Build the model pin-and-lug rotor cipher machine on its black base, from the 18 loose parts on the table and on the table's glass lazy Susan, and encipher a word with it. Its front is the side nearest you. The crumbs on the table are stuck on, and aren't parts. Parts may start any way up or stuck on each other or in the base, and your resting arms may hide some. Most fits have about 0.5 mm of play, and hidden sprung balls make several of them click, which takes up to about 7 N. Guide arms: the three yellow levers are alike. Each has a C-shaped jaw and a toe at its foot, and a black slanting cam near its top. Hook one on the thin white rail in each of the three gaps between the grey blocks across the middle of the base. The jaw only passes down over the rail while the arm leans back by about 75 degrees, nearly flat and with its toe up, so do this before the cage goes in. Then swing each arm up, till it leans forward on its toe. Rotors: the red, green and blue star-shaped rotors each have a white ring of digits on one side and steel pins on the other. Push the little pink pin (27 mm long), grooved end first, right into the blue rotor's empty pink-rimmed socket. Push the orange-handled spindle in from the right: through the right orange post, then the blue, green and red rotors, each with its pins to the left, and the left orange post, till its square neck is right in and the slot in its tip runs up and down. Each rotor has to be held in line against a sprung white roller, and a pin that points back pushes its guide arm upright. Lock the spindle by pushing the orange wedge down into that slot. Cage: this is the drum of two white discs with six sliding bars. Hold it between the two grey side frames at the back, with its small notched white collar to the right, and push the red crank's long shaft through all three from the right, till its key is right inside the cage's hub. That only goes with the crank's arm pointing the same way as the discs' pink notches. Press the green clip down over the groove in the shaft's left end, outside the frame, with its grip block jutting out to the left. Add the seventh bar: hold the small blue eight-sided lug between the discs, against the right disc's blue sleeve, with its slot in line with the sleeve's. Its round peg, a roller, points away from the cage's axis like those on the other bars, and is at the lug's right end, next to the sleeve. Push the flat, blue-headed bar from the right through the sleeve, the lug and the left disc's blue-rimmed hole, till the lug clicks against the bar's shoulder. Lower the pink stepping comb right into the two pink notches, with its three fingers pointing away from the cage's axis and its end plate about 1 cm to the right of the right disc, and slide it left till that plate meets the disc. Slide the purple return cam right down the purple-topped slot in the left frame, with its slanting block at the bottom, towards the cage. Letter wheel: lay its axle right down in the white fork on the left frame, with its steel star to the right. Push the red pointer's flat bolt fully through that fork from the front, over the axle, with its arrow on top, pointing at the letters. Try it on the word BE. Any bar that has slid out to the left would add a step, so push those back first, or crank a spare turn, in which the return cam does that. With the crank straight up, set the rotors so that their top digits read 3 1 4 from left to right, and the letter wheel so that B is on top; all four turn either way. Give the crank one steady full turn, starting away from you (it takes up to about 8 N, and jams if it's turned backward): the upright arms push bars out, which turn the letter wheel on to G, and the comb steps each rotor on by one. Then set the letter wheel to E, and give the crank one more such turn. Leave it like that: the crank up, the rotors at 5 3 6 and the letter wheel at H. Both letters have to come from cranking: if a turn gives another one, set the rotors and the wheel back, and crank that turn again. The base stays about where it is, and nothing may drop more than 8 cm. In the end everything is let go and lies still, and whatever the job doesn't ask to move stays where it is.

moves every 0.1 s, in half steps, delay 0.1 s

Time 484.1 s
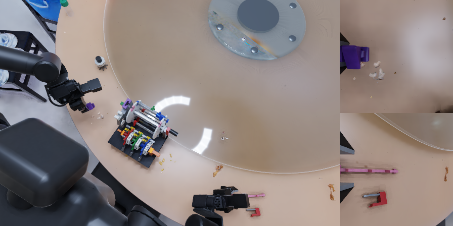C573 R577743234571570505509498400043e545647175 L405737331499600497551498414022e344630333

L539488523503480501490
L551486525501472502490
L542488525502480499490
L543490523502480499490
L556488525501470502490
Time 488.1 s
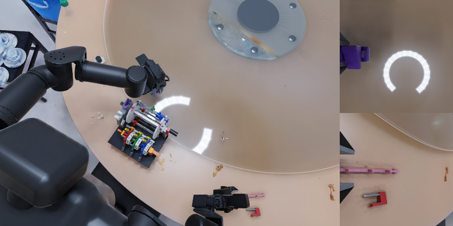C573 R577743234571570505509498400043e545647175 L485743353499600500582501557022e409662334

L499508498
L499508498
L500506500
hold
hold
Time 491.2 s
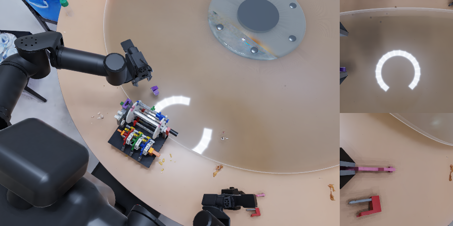C573 R587752234571570505508499400006e542653175 L464728364496600508589500546052e387652342

R498500501500500500494 L436486533505506502500e444466509
L438488532505506502500e446464508
L434488534505508502500
L435490536505506502500
L437490535505506502500
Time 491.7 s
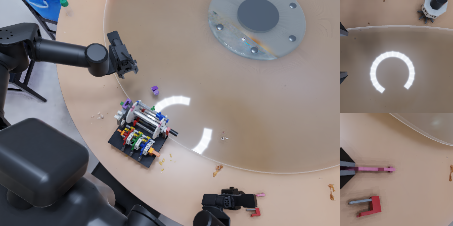C573 R587752234571570506508500400006e542653175 L448726373495599513591499541052e373646343

L439492534505508502500
L434494534505506502500
L434496534505506502500
L435496536505508502500
L437496535504506503500
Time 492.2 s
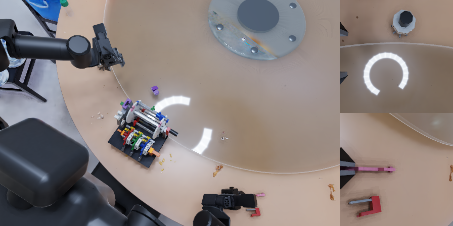C573 R587752234571570505508499400006e542653175 L433725380495598517594499534052e362642341

L436498538506506503500e463476490
L436502538508508503500e465478489
L439502534505506502500
L460500523
L470502520504504503500
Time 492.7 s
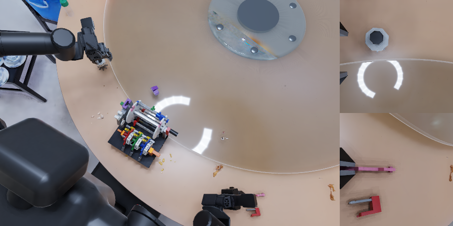C573 R586752234571570505508499400006e542653175 L419725389494597522596499529052e353638338

L472506519504506503500
L469508518
L476506515503502501500
L481504512
L485504510503502501500
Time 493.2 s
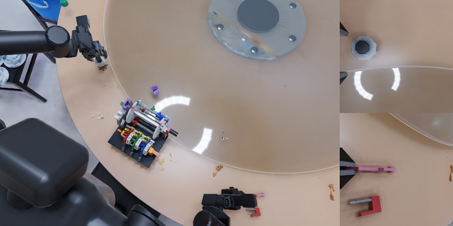C573 R586752234571570505508499400006e542653175 L413727392494597524597499526052e351638337

L488502508
L489502506
L490502507500502500500
L490502507
L490502507503502501500
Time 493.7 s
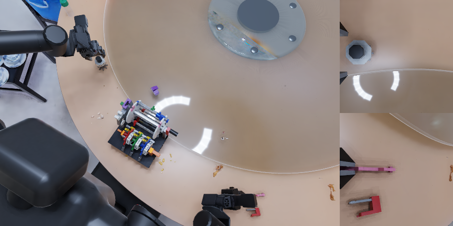C573 R586752234571570505508499400006e542653175 L411728394494597525597499524052e350638336

L494500505
hold
hold
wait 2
R500492500
R500484500
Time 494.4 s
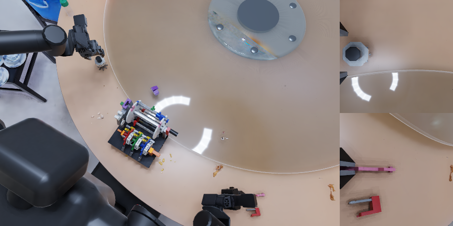C573 R586751234571571505508499400006e544650175 L410728394494596526597500524052e350638336

R502462499
R502442499
R501458502
R498488501
hold
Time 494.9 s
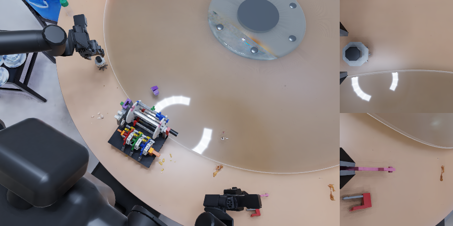C573 R587743234571570506509499400006e547643177 L410728394494596526597500524052e350638336

hold
hold
R493484517500486500494
R486466539500472500494
R481460546500464500494
R475464542500462500494
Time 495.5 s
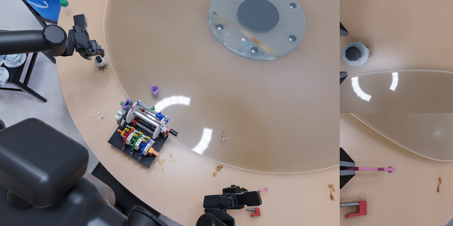C573 R585738241569570517524500403006e550636180 L410728394494596526597500524052e350638336

R469466541498462501494
R468466542498462501494
R463466546500462500494
R460466545499462498494
R456466545498462501494
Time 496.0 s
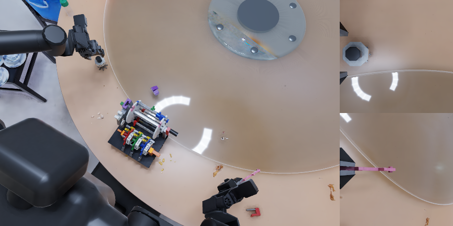C573 R575728253558570541558500419006e555621188 L410728394494596526597500524052e350638336

R454466546498462501494
R470478529500478500494
R470480529500478500494
R458474540500470500494
R467476533500476500494
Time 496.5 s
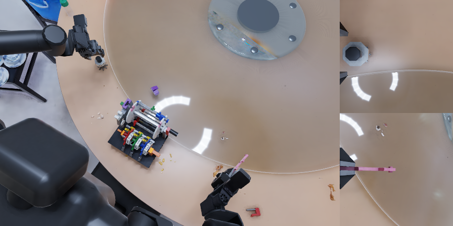C573 R566722262547570553575499434006e556613193 L410728394494596526597500524052e350638336

R466478534500478500494
R456474541500470500494
R465476536502476499494
R466476534502476499494
R453474540500470500494
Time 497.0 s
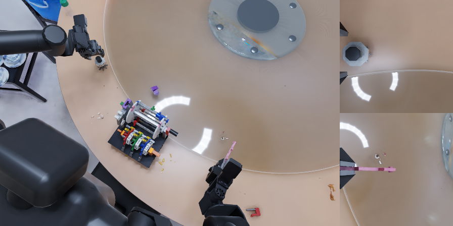C573 R557717269535570562587499451006e556606199 L410728394494596526597500524052e350638336

R462476535500476500494
R460476536500476500494
R450476542500470500494
R458476537502476499494e496486505
R459478535502476499494e496488502
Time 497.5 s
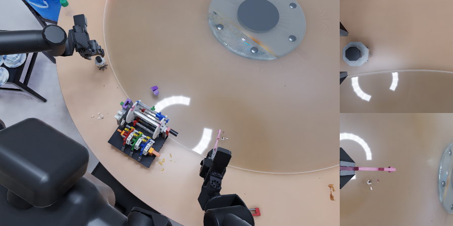C573 R546711278520571568596499473006e555600204 L410728394494596526597500524052e350638336

R449474540502470499494
R459478535502476499494
R457480534500476500494
R447480537500470500494
R456480532500476500494
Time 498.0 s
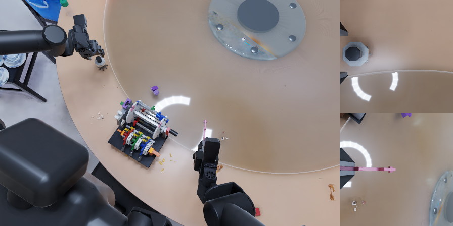C573 R534706287504570571600499496006e554597207 L410728394494596526597500524052e350638336

R457484529500474500494
R444482536500468500494e497494513
R460484527502476499494e499498507
R458482531503476501494
R446482535500468500494
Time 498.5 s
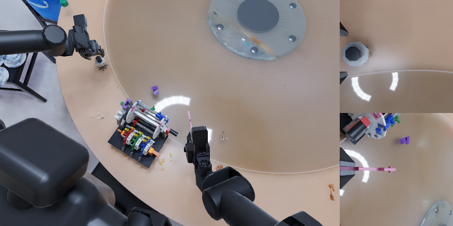C573 R522702295485570569598499522006e553594212 L410728394494596526597500524052e350638336

R462486526500476500494
R461488525500476500494e498498519
R447488528499468498494e499500528
R437484535502462499494
R440488531502462499494
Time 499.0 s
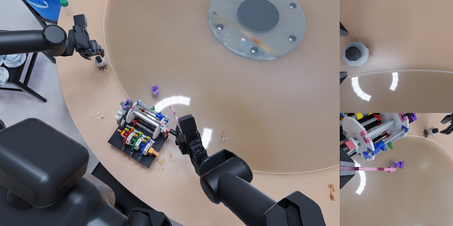C573 R509699302467570563588499548006e552592221 L410728394494596526597500524052e350638336

R444492527500462500494
R443492525500460500494
R447496523501462497494
R449498520500462500494
R453502513500462500494e496512540
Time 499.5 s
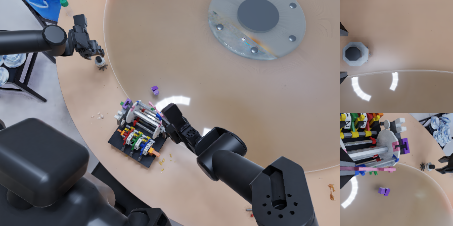C573 R496698307449571549569499573006e550591232 L410728394494596526597500524052e350638336

R461504511502466499494e497516533
R472502508500478500494
R480508506500488500494
R483512502500492500494
R484512499500492500494
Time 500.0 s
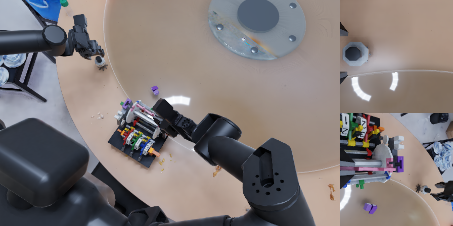C573 R489699308442571539555498584006e549593239 L410728394494596526597500524052e350638336

R487508500500494500494
R489508501500494500494
R489508501
R489506501501496502494
R489506501501496502494
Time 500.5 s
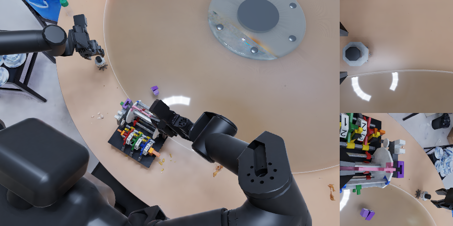C573 R487702308440571537551498586006e548595242 L410728394494596526597500524052e350638336

R491506500
R494502501
hold
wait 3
R500504500498498501494
R502508499
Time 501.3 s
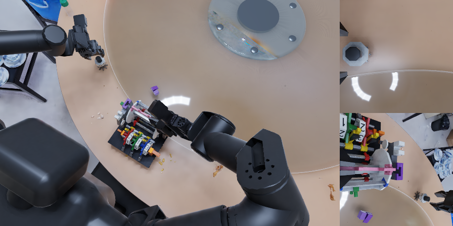C573 R486703308439571536550499587006e548596244 L410728394494596526597500524052e350638336

R504510498496500502494
R501506497
hold
hold
hold
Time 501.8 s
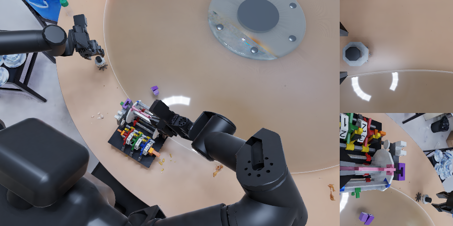C573 R486704308438571535550500587006e548597244 L410728394494596526597500524052e350638336

R500502500
R501502497
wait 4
R500504500
R500508500
R501510502
R501508502
R501512502
R501514502
R501514502
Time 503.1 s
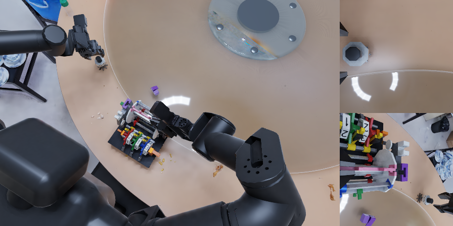C573 R486707307438571535550501587006e549599245 L410728394494596526597500524052e350638336

R499512503
R498510501
R498508501
R499508503
R501508502
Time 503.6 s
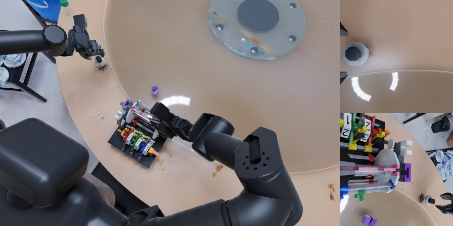C573 R486709308438570535550501587006e549601246 L410728394494596526597500524052e350638336

R502506499
R501506497
R502506499
R501506497
R501506497
R503506496
R503506496
R501506497
R501506497
R501506497
R503506496
R503506496
R503506496
R501506497
R498506501
R495504503
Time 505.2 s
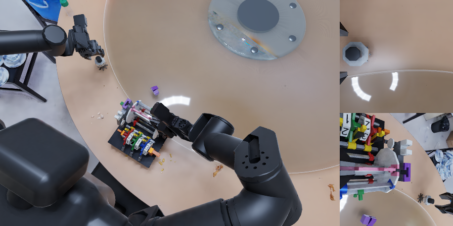C573 R486709308438570535550500587006e549601247 L410728394494596526597500524052e350638336

R496506502
R499504498
R499504498
R499504498
R499504498
R499504498
R499504498
R499504498
R499504498
R499504498
R499504498
R499504498
R499504498
R499504498
R499504498
R499504498
R499504498
R499504498
R496504500
R494502501
R492502502
R491502500
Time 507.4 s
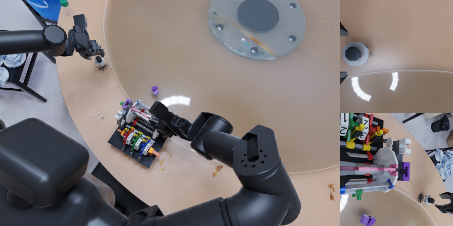C573 R485709309438571535550500587006e548601247 L410728394494596526597500524052e350638336

R491502500
R491500500
R491500500
R491500500
R491500500
R491500500
R491500500
R491500500
R491500500
R491500500
R491500500
R491500500
R491500500
R493502499
R496502500499502498494
R496502500
R495502498
R497500499
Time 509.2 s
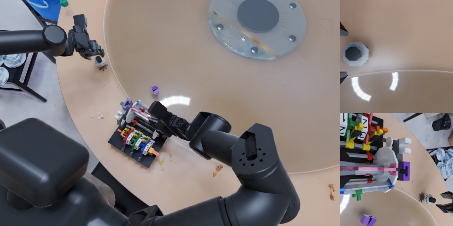C573 R485709309439571536551500586006e548601248 L410728394494596526597500524052e350638336

R496500500
R496500500501498502494
R494498501
hold
hold
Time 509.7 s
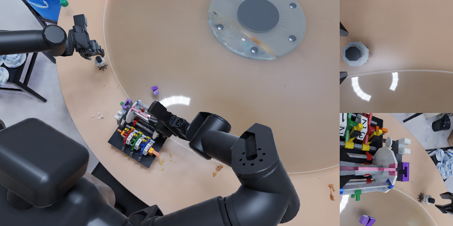C573 R484709309439571535550500586006e548601248 L410728394494596526597500524052e350638336

hold
hold
R496500500
R495500503
R495500503
R495500503
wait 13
R496500500500500500514
R496500500500500500514
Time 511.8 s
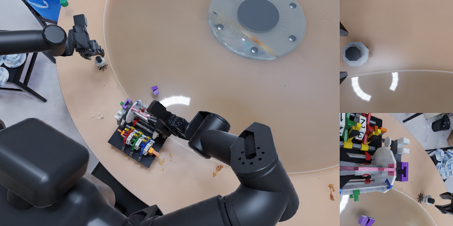C573 R484709309439571535550500587007e548601249 L410728394494596526597500524052e350638336

R498500501500500500512
hold
hold
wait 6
R511488494 L497530506
R520478487 L493558513498500501500
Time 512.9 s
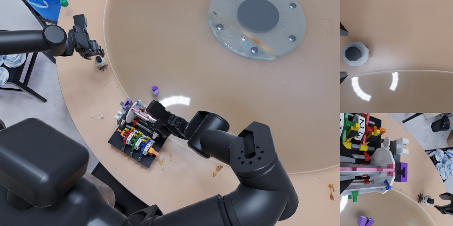C573 R484708309439571535550500586019e548600248 L410729395495596527597499524052e351638336

R524472485 L491560509
R523472484 L495546507
R534470509500506500529 L498528505
R545468535499510498529 L496520502
R545470544501510497520 L499514503
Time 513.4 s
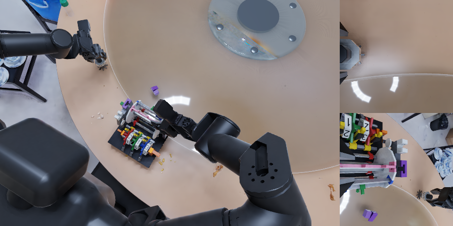C573 R492701310440571537554501584042e549597242 L409739397494597525597500524052e355641338

R533486555502512499506e504508498 L500510500499500503460
R526504563502516499500e504522516 L499504498498500501460
R522512568502516499500 L499502498500500500460
R511510539500508500500 L498500501500500500475
R504520538500508500500 L500500500500500500475
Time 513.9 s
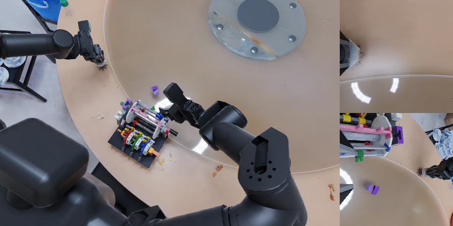C573 R499701325446571545564499577047e548599246 L409740397493597525597501524026e355642338

R502534551500512500500 L502502499500500500475
R500540561500514500500
R498526535498508501500
R492534529500508500500
R491548539500512500500e494548532
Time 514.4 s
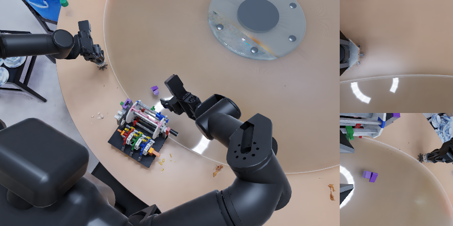C573 R499710337452571551572499569047e546606254 L409740397493597525597501524026e356642338

R482560543498514501500
R487536527500510500500
R481540515500508500500
R479550516500512500500
R470558511498512501500
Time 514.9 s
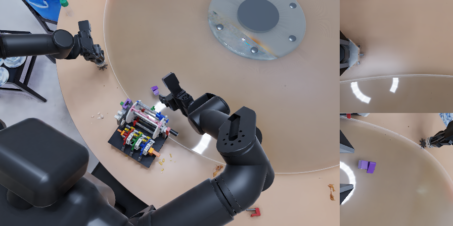C573 R496722343459571556579498561047e543616261 L409740397493597525597501524026e356642338

R476544510498508501500
R478534509
R482526509501502502500
R484522508e497528506
R488518506
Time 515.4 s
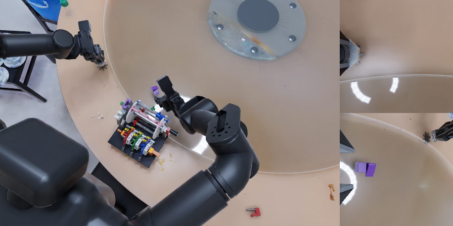C573 R492729346460571557581499558047e541623266 L409740397493597525597501524026e356642338

R489514506
R490512503
R490510503
R493510504
R493510504500502500500
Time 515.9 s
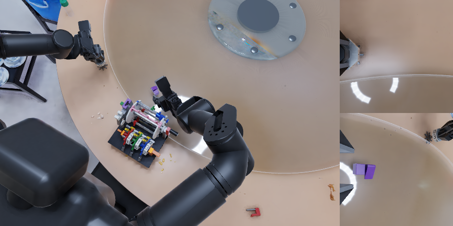C573 R490732346460571557581499558047e540626266 L409740397493597525597501524026e356642338

R493508504
R492504502
R496502502e504510495
Re506508495
hold
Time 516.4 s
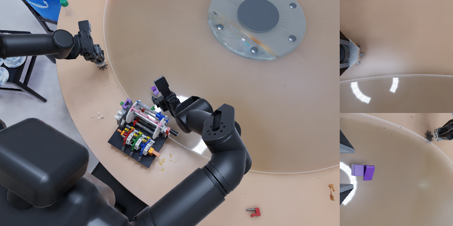C573 R489733347460571558582499557047e539628267 L409740397493597525597501524026e355642338

hold
L499492498
L499484498
L498458501
L499434507
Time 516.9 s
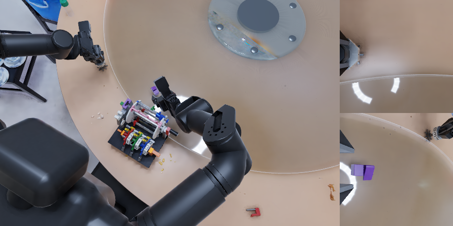C573 R489733347460571558582499557047e540628267 L408738396493597524597502523026e355641338

L501450511
L503478510
L500494504
L500494504
L498494505
L498494505
L498494505
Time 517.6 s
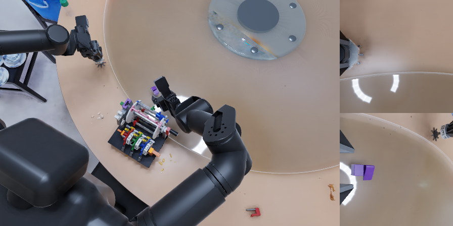C573 R489733347460571558582499557047e540629267 L409732397493597525597501524026e352639337

L499496503
hold
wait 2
R491522518500498500500 L501490493507510492490
R484542535502496499500 L502480486513520482490
R475542531 L499478480514524479490
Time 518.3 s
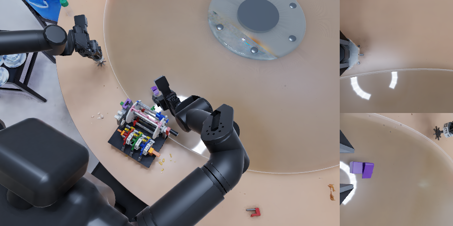C573 R488738351460571558581498558047e537632269 L409729396504595531599491515026e346637333

R478534523 L501482479516526478490
R484522517 L501484475516526478490
R487514514e495528498 L498486470514524479490
R492506506500500500460e504522491 L500486469514524479490
R496502502499500503460 L500486469516526478490
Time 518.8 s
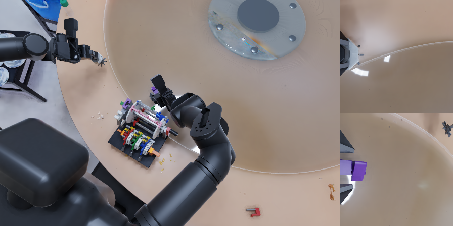C573 R485742354460571558581498559037e533638271 L410724391528587541596473492026e334635324

R498500501498500501463 L498488465516526478490
R500500500500500500478 L495488464514526479490
R497500499500500500478 L497488463514526479490
R497500499500500500478 L497488463514524479490
Re507510492 L497488459513524477490
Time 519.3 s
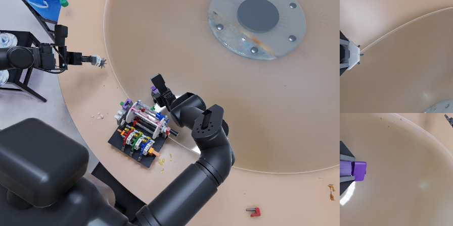C573 R485742355460571557581498559022e534640270 L410719384554572543584458465026e326632314

Re508512489 L497488459513524477490
L495490460514524479490
L496490457514526479490
L496490457514526479490
L494492458514524479490
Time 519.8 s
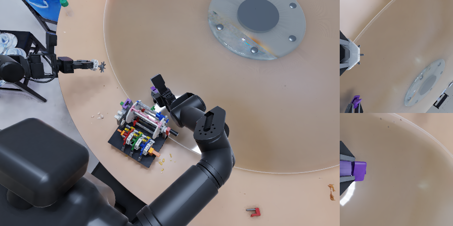C573 R485742355460571557581498559022e535641269 L410715374577552537563450440026e321631308

L494492458516524478490
L495494455514524479490
L495494455515524481490
Re506510490 L498492456514526479490
Re508510489 L498494456514526479490
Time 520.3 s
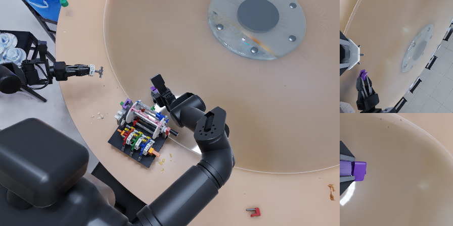C573 R485742355460572557581498559022e535641269 L410710364592530524536450421026e322633308

L498494458515526481490
L499494455514526479490
L500494457514526479490
L500496457515526481490
L498494458515526481490
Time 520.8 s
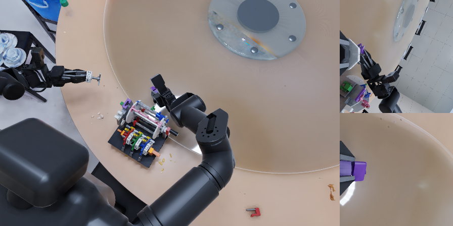C573 R485742355460571557581498559022e535642268 L410706354600509504507459409026e326637314

L501496459514526479490
L502496461514524479490
L504496460514526479490
L502496461514526479490
Re504510491 L504494464516526478490
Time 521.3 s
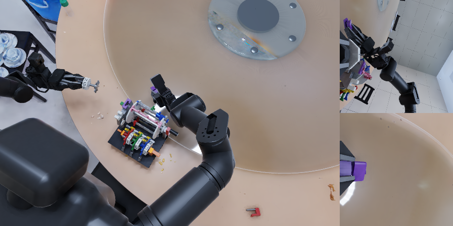C573 R485742355460571557581498559022e536643268 L410703345598489481479474406026e334645321

Re506510490 L505494466517526480490
L507494469517526480490
L507494474515524481490e534528518
L506496481509516486490
L505498484505510493490
